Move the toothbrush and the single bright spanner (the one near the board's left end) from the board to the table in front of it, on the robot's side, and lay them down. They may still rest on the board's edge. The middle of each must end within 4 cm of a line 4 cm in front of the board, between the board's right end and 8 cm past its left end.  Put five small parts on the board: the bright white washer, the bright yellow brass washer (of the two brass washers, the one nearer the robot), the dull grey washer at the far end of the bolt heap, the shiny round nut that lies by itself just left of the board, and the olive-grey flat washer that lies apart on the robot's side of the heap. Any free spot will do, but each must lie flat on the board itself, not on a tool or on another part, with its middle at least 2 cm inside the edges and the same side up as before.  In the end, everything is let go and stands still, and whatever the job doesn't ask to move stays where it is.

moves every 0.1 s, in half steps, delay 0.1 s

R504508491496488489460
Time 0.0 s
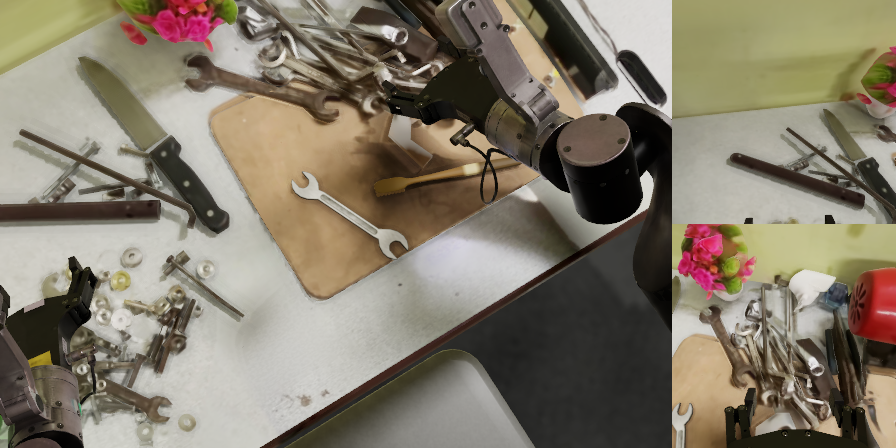C576 R524704343448557563576497565071e610698251 L429707284470557576592497539070e474700166

R509514482493478479460
R513514482493474474470
R513514482491474473489
R520516487495474471500e584402611
R522516491495472469500
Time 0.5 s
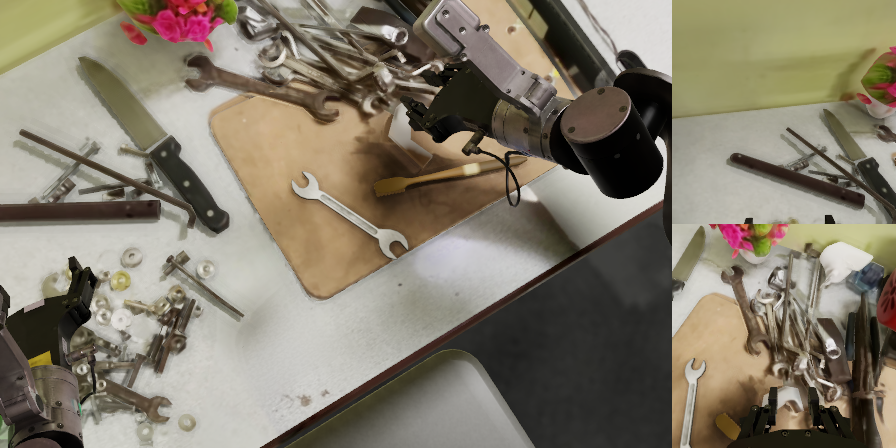C576 R525708337448571547560491580029e622687266 L429707284470557576592497539070e474700166

R520516487495474471500
R518514487494474472500
R518514487494474472500
R517514488494474472500
R517512488494474472500
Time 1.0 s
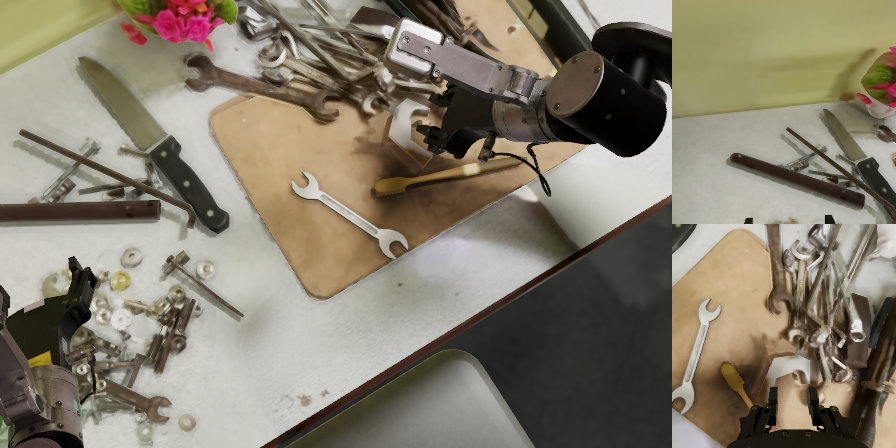C576 R529713331457586529535486593029e631664287 L429707284470557576592497539070e474700166

R517510488494474472500
R517508493494474472500
R516508495495474475500
R514506494495474475500
R512510488493474474500
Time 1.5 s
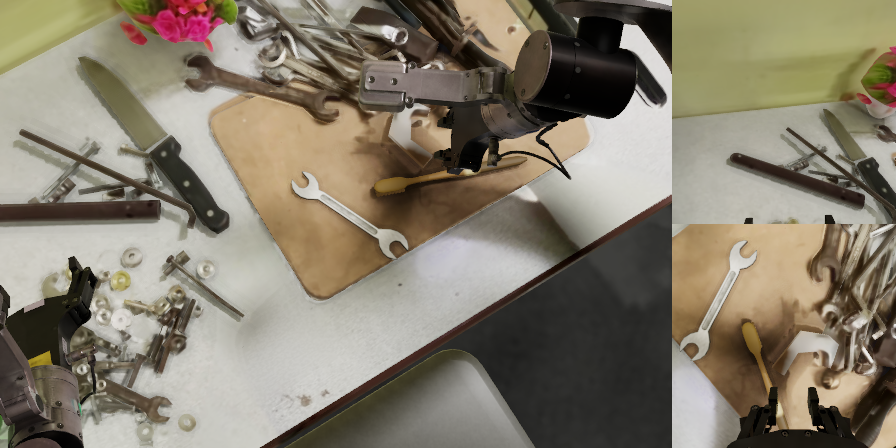C576 R533718326474596512508489599029e626645300 L429707284470557576592497539070e474700166

R509508491495476478500
R506506492496480480500
R507506490495484484500e465462521
R504502497498492490500e478468513
R504502500500492491500
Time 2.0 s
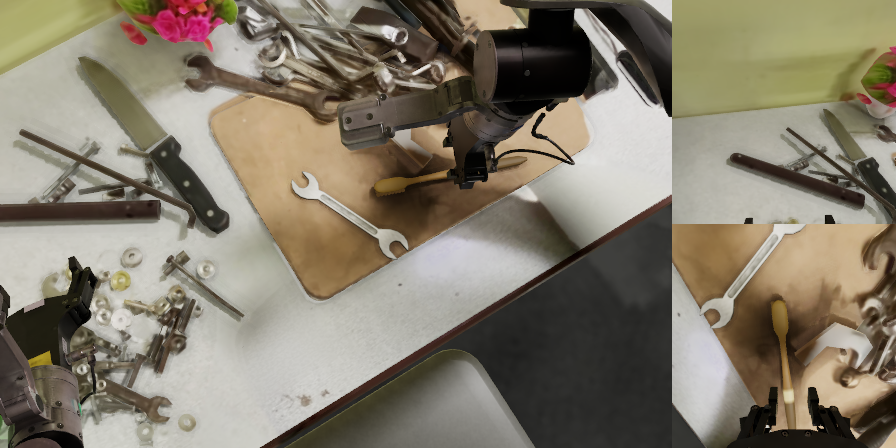C576 R535720322490599503489495599029e617636306 L429707284470557576592497539070e474700166

R505506494496488489500
R506508492495486487500
R505506494497488487500
R502502496499492493500
Re489482504
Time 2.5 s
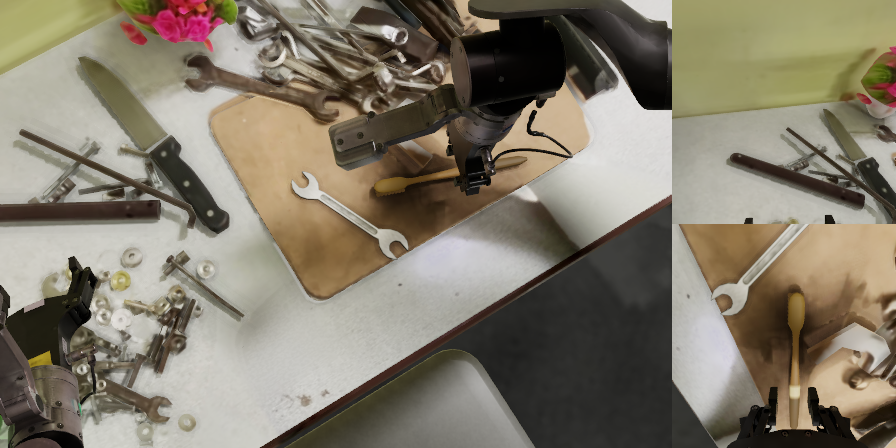C576 R537722320499600500479500598029e612631309 L429707284470557576592497539070e474700166

Re495486502
R500500504
hold
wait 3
R504520506
R506534510
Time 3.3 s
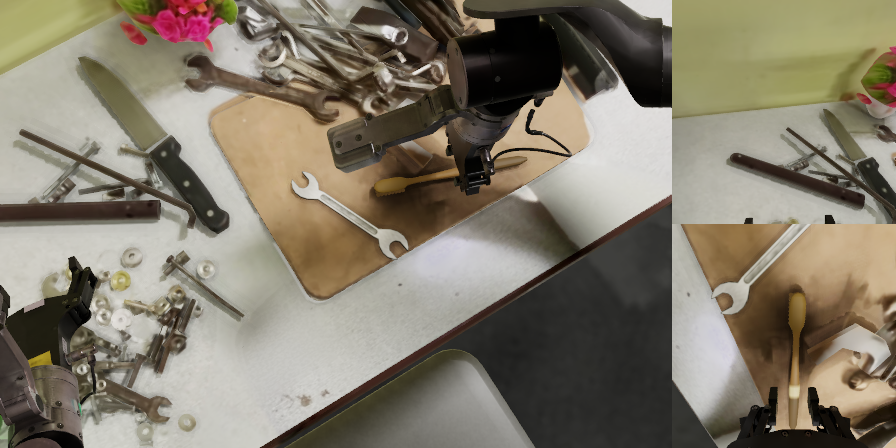C576 R537722321500600500478499598029e610629309 L429707284470557576592497539070e474700166

R510532507
R505526503
R502524501
R501524498e487496505
R500518500e487492505
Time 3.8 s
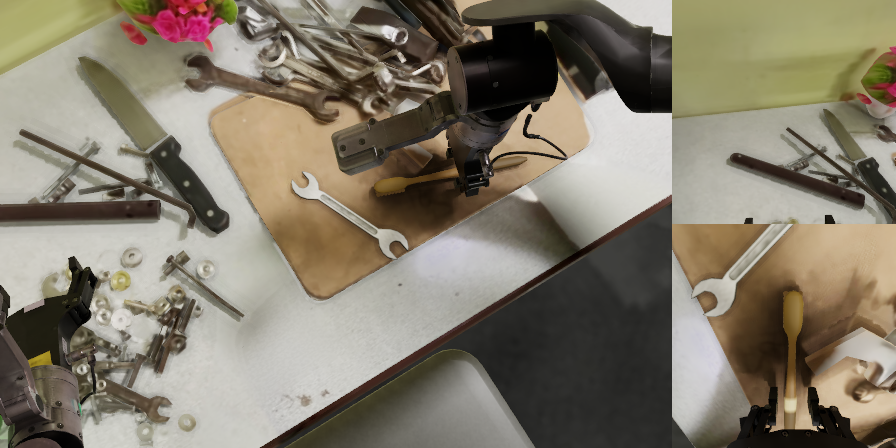C576 R538729322500600500478500598029e610632310 L429707284470557576592497539070e474700166

R503514504
R499514502
R501516498
R501510498
R501506498e492490503
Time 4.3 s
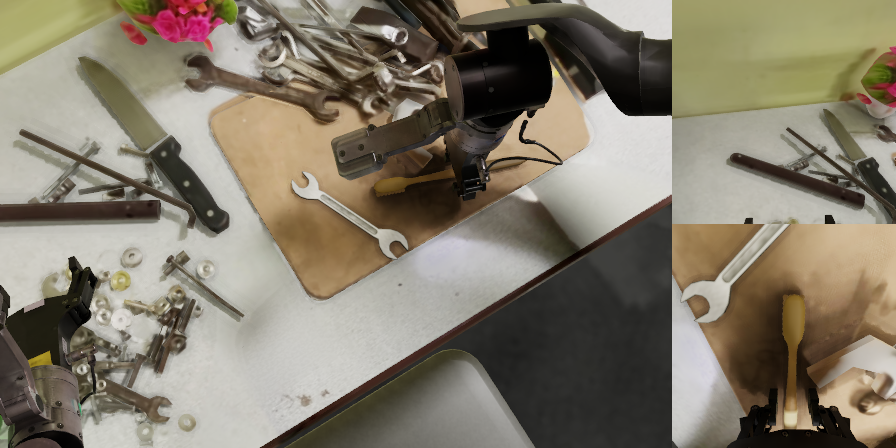C576 R538733322500600500478499598029e608632310 L429707284470557576592497539070e474700166

R501508498e489488504
R501508498
R501506498
R503506499
R503506499
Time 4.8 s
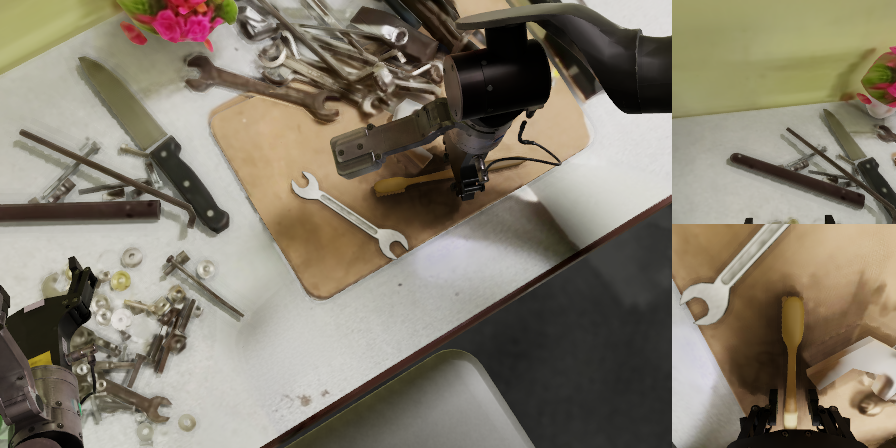C576 R537733322500600500478500598028e607630311 L429707284470557576592497539070e474700166

R503506499
R503506499
R503506499
R503506499
R503506499
R503506499
R503506499
R503506499
R503506499
R503506499498500499472
R503506499498500499472
R504504500501500498483
R504504497501500498491
R504504497501500498491
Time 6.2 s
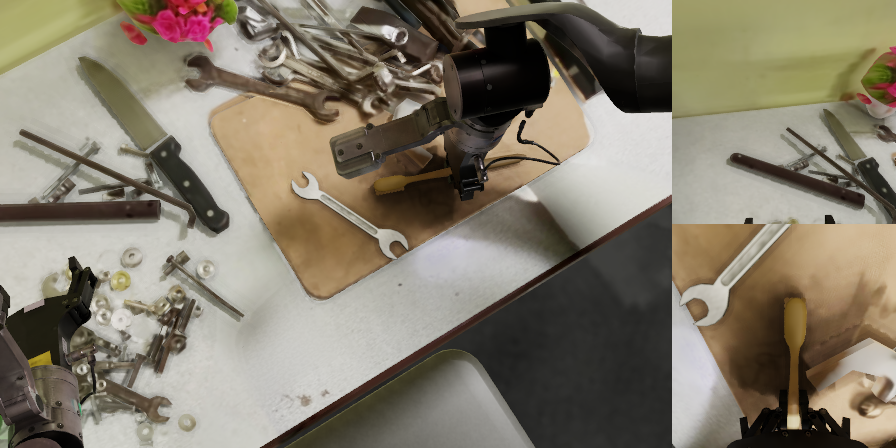C576 R537733322499600500478500598010e606630311 L429707284470557576592497539070e474700166

R504504497498500499490
R504494497
R505484498
R502464501
R502452501
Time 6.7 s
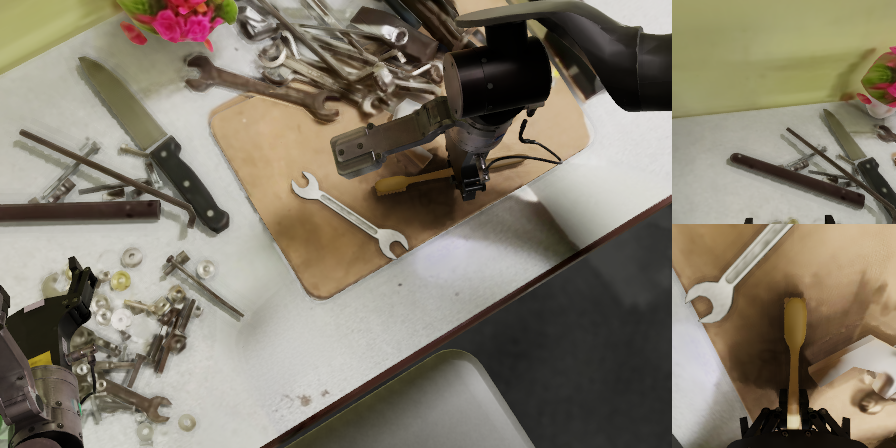C576 R538731322500600499478501598010e607629311 L429707284470557576592497539070e474700166

R499468502
R501488503e500484500
Re497488501
hold
hold
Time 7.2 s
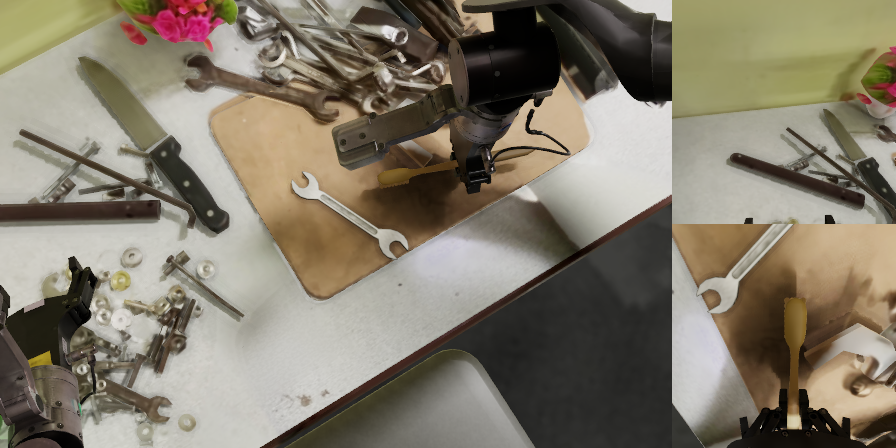C576 R538726322500600499479500598010e608625310 L429707284470557576592497539070e474700166

R528498489500490500490
R555496478500482500490
R549498482500490500490
R548498484500490500490
R559498480500482500490
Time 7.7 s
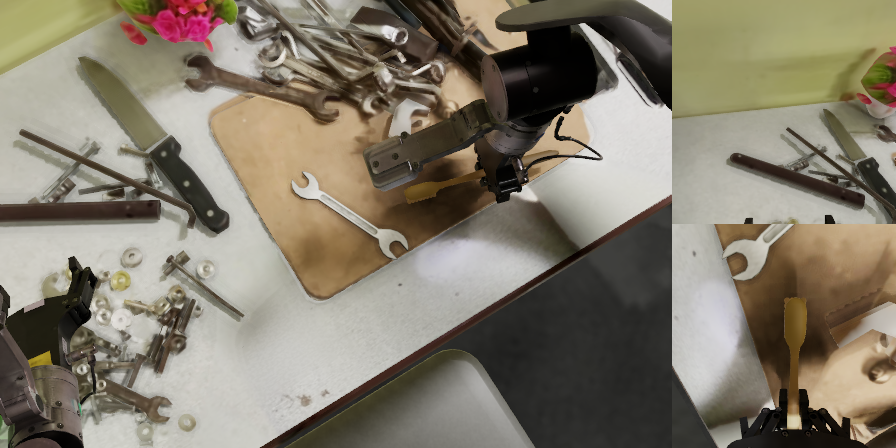C576 R546726319500600500469500595010e615623307 L429707284470557576592497539070e474700166

R569498474500482500491
R568498476500482500491
R569502474497482501491
R549502482497490501491e561528459
R534516486500492500491e541536471
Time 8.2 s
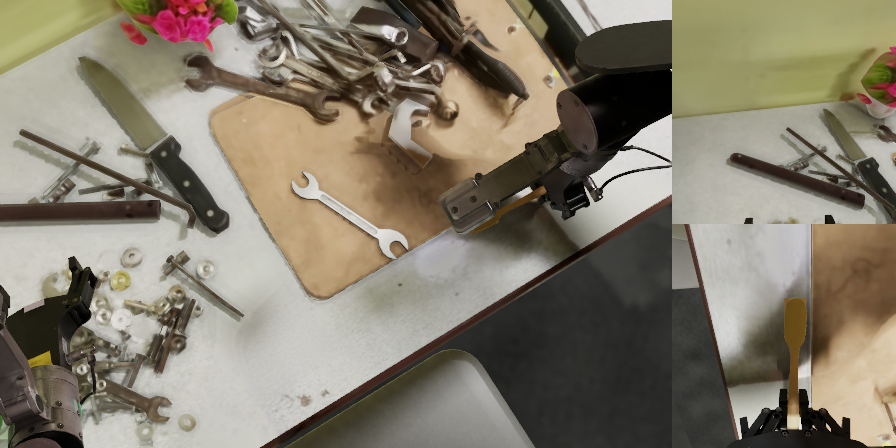C576 R562726314500600500453500589010e629622299 L429707284470557576592497539070e474700166

R528532485499488502490
R520538483497492501490
R510534494
R504522497
R504512497e500516500
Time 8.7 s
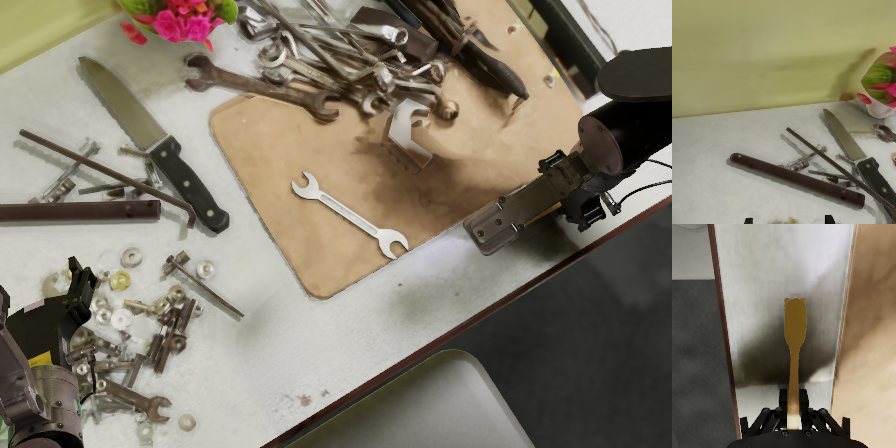C576 R566733312499600500448499586010e634627295 L429707284470557576592497539070e474700166

R503506499499500497516e504516497
R503504499498502499516
R502502501500502500513
hold
hold
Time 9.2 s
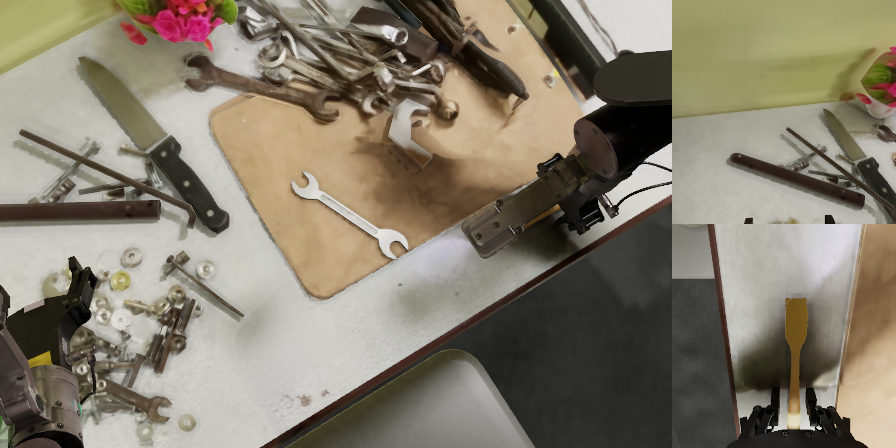C576 R567734312500600500448500585025e634629295 L429707284470557576592497539070e474700166

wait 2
R500484500
R500470500
R497456501
R497450501
R496468503
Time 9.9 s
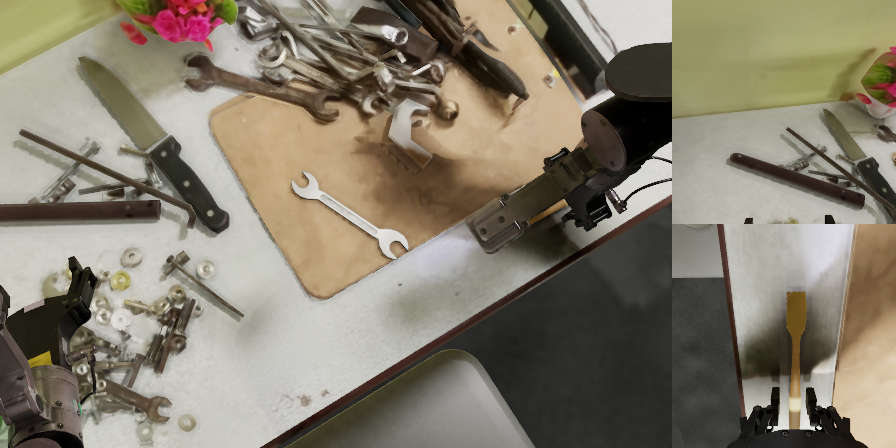C576 R567728311501600500449501586025e636628293 L429707284470557576592497539070e474700166

R496488503
hold
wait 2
R483498498500484500500
R465498498500468500500
R458498499500460500500
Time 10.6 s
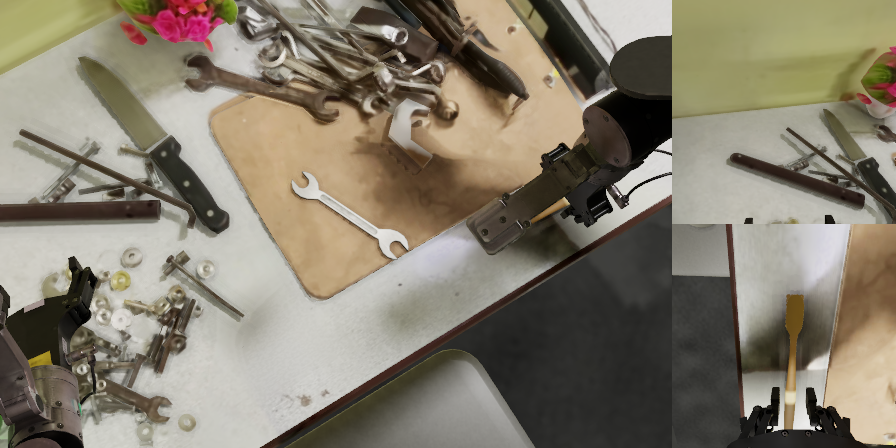C576 R565725311500600500442500582025e636627294 L429707284470557576592497539070e474700166

R458500499500462500500
R458500499501462498500
R459500497501462498500
R459500497500462500500
R460498500500462500500
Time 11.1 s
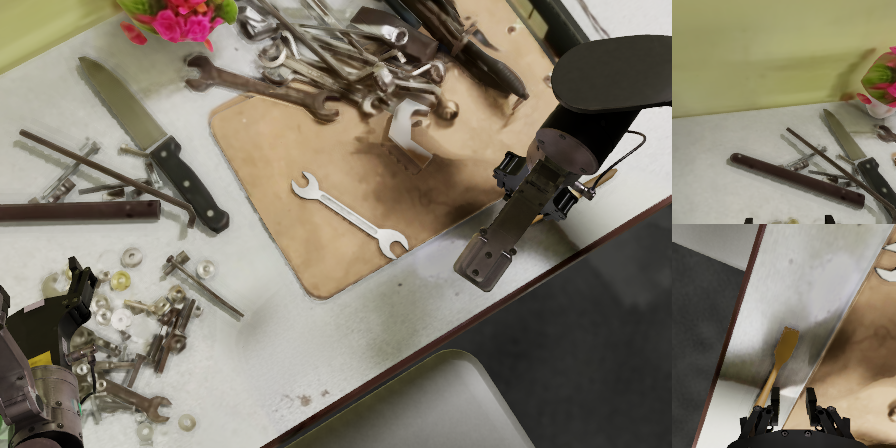C576 R554725311499600500418500557025e626625301 L429707284470557576592497539070e474700166

R458498499501462498500
R458498499501462498500
R456500498500462500500
R457500501500462500500
R458500499500462500500
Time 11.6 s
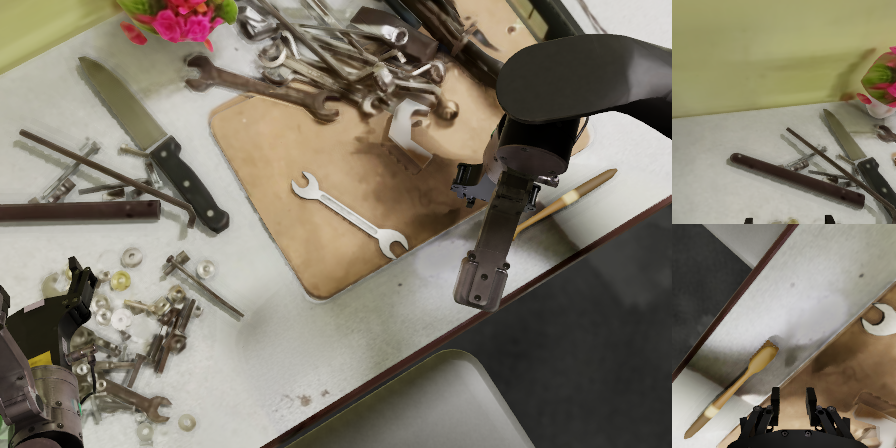C576 R543725310500600500403500526025e615623307 L429707284470557576592497539070e474700166

R458498499501462498500
R456500498501462498500
R456500498500462500500
R456500498500462500500
R456500498500462500500e446484509
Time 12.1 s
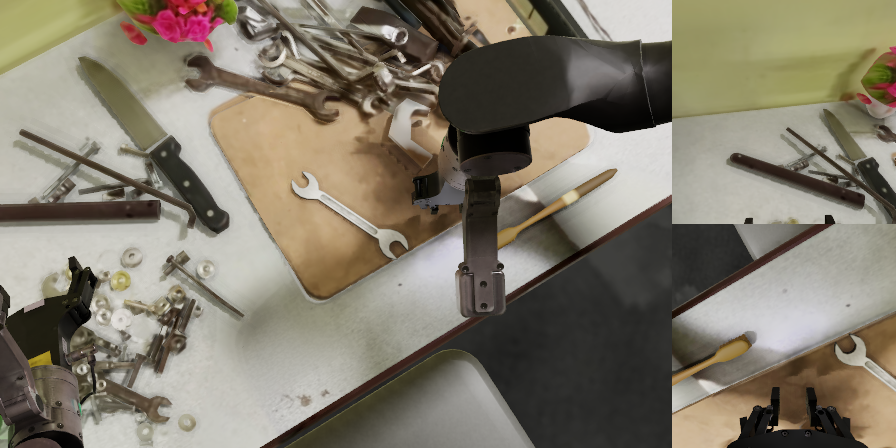C576 R533724309500600500400500491025e604621311 L429707284470557576592497539070e474700166

R454500497500462500500e445482506
R459498502503462499500
R458498499502462501500
R456500498500462500500
R456500498500462500500
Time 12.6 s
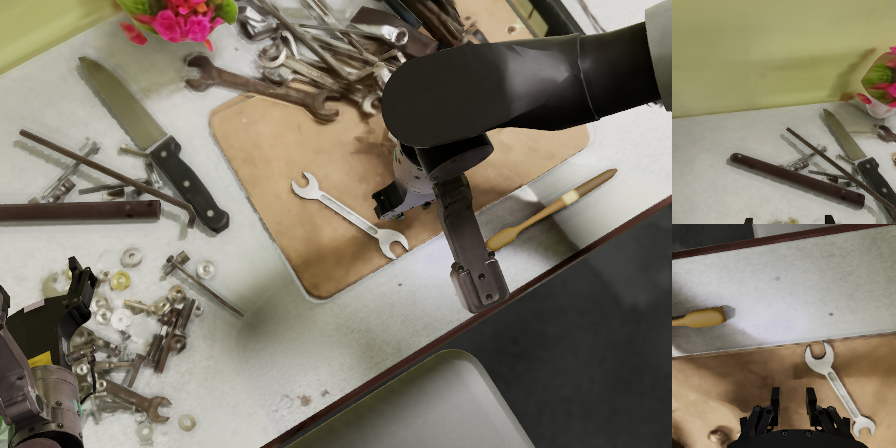C576 R523724309500600500410500457025e592619312 L429707284470557576592497539070e474700166

R454500497500462500500
R459500497500466500500
R465500498500472500500
R472500497500478500500
R481500497500488500500
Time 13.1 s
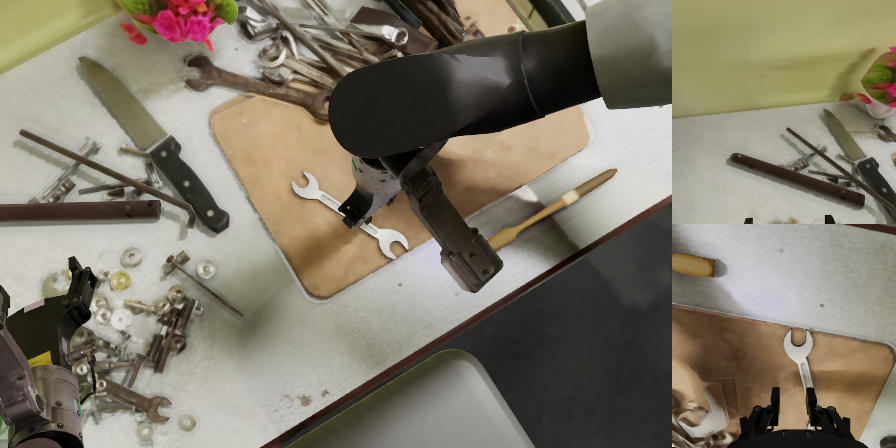C576 R513724308500600500426500432025e582619313 L429707284470557576592497539070e474700166

R486500497500490500500
R486502497500486500500
R484502496500486500500
R484500496500486500500
R481500497500486500500
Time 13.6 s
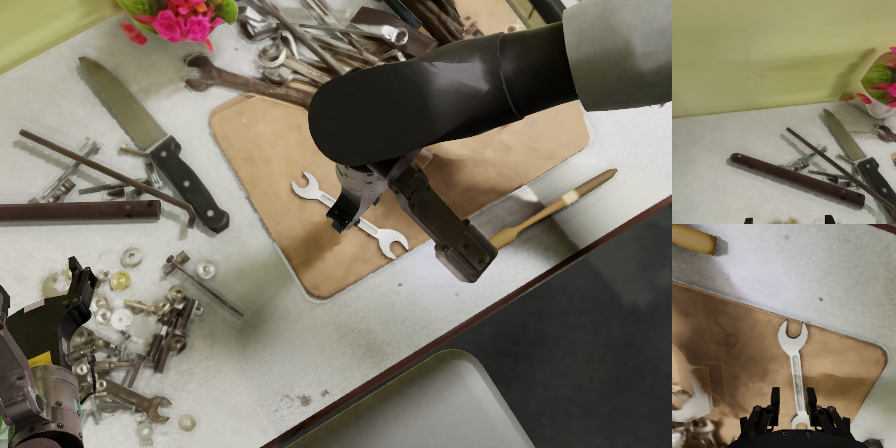C576 R510724308500600500435501424025e578619312 L429707284470557576592497539070e474700166

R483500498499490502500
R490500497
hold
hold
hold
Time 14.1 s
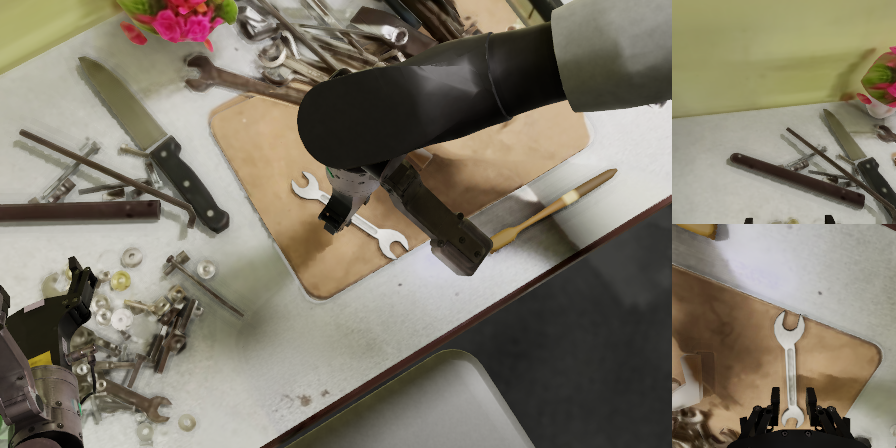C576 R508723308500600500439500421025e576620312 L429707284470557576592497539070e474700166

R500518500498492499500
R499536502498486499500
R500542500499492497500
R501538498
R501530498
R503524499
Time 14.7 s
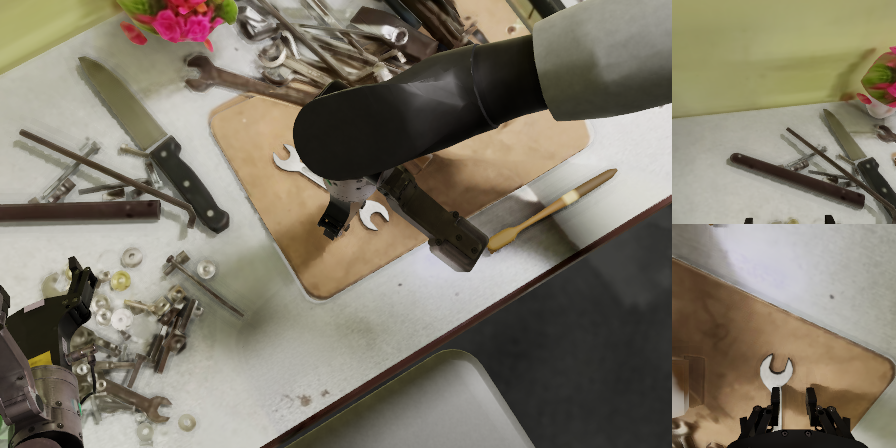C576 R507731308500600500444500417025e574624312 L429707284470557576592497539070e474700166

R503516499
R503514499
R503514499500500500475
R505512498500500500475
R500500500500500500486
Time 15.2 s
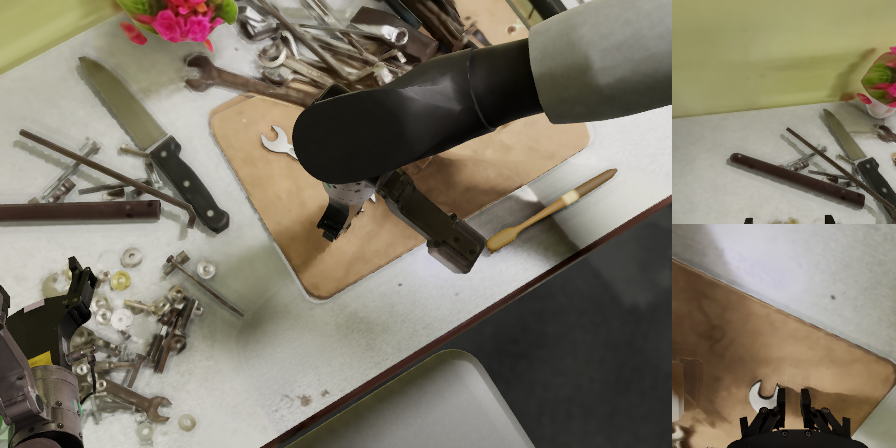C576 R507732308500600500444500417007e574625312 L429707284470557576592497539070e474700166

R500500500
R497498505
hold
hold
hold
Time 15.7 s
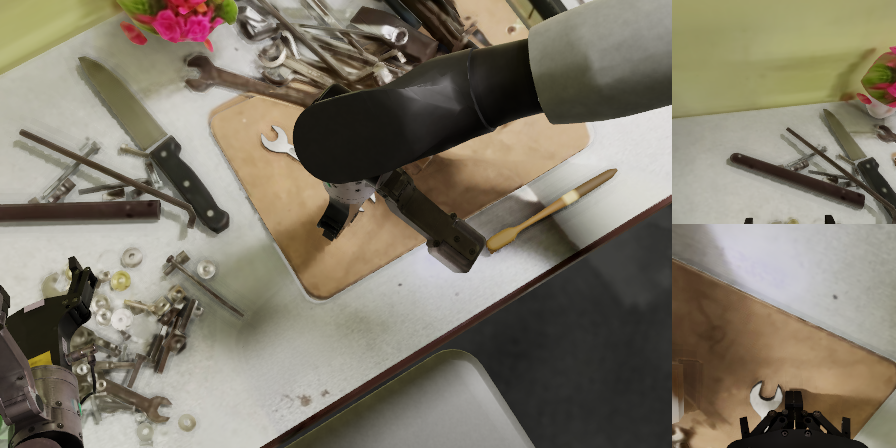C576 R507732309500600500444500417000e574625312 L429707284470557576592497539070e474700166

R499478502
R499454502
R483454525502500501527
R473468540502500501527
R472480539502502501521
R479486525502500501505
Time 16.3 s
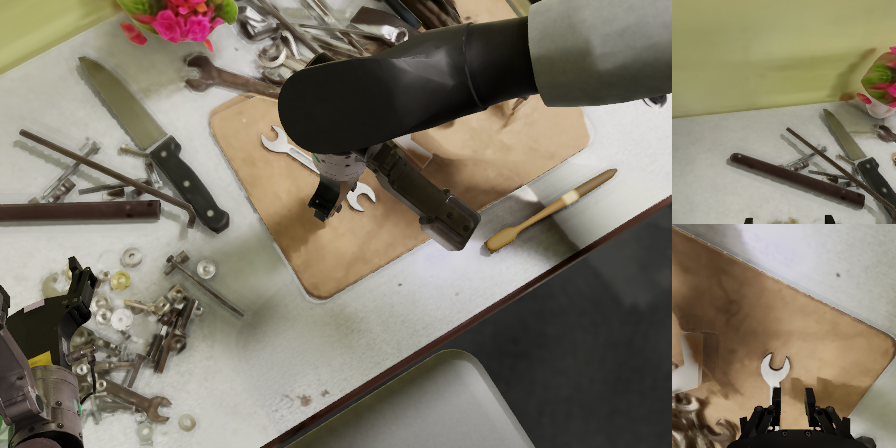C576 R504725313500600500444500417024e573622312 L429707284470557576592497539070e474700166

R482492522
R483496521
R486500520
R488502514
R489500513
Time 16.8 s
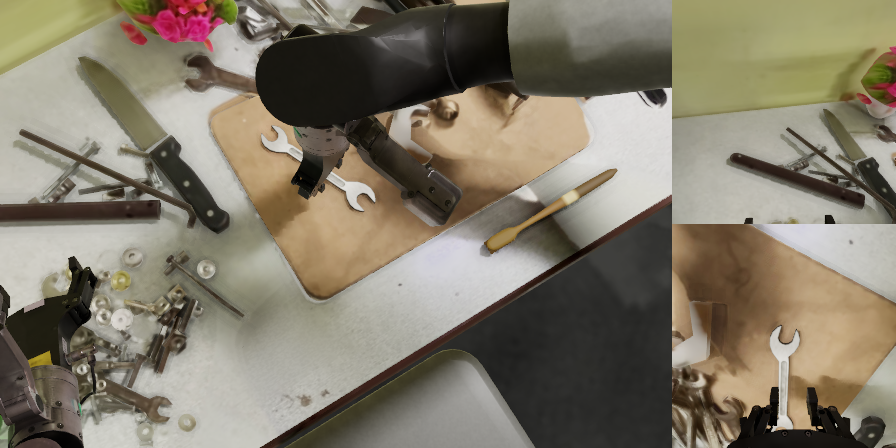C576 R500724319500600501445501417027e569623311 L429707284470557576592497539070e474700166

R490500511
R492500512
R492500512
R492500507e487488496
R496500503e491486496
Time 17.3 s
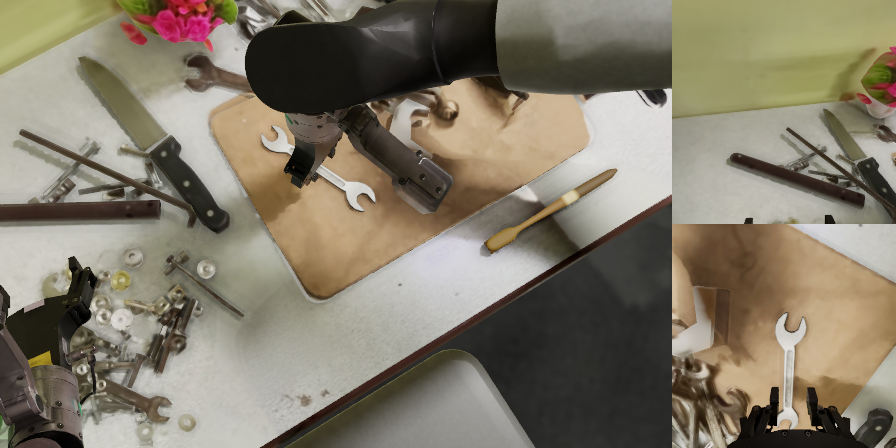C576 R498724321500600500445500417027e567624311 L429707284470557576592497539070e474700166

R502498505
hold
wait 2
R502516505500504500500
R503532508
R504540504
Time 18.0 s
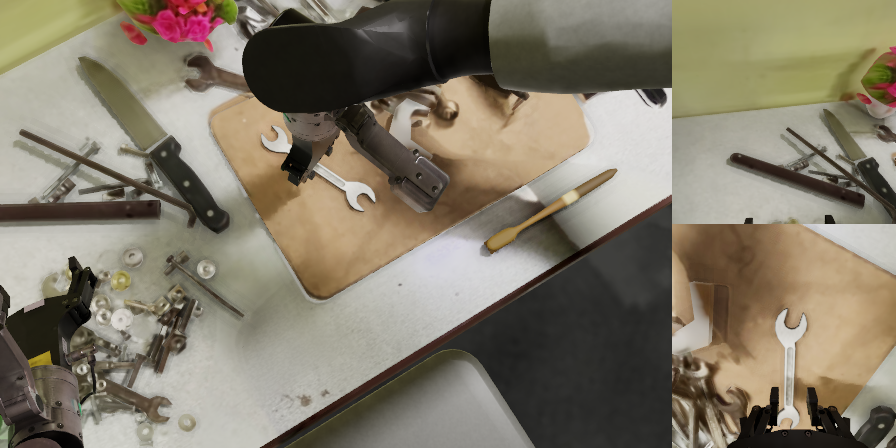C576 R497725323500600501444500417027e566623310 L429707284470557576592497539070e474700166

R503538499
R502530496
R504524497
R503516499
R501512498e490494497
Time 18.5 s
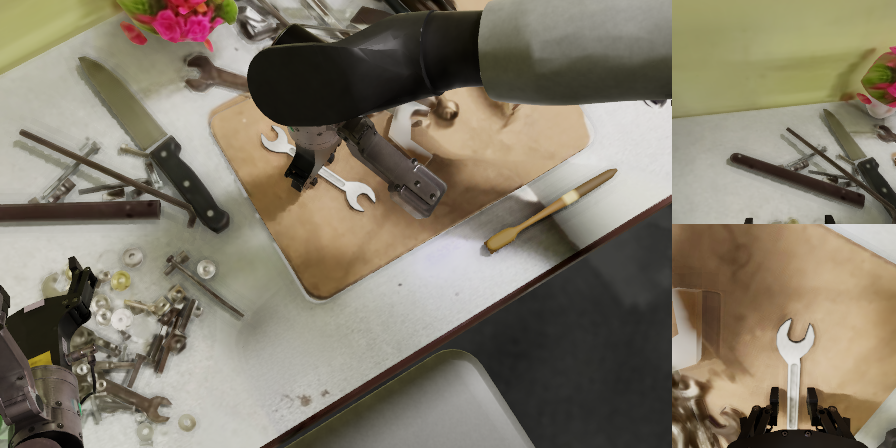C576 R498733323500600501443500418027e565628310 L429707284470557576592497539070e474700166

R500506500500502500473e490492497
R502504501500502500473
R501502498500500500485
R501502498500500500489
R501502498500500500489
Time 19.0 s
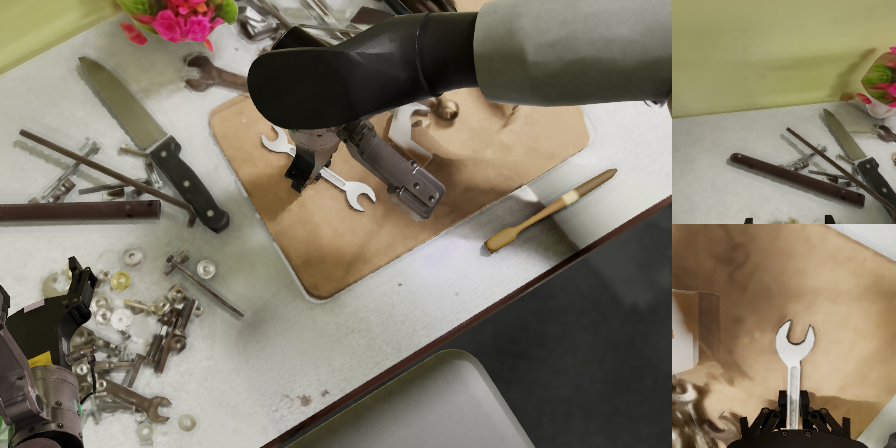C576 R498734323500600501443500418011e564627310 L429707284470557576592497539070e474700166

R501502498500500500489
R501492498
R503482499
R501464503
R501454503
R500468504
R500486504
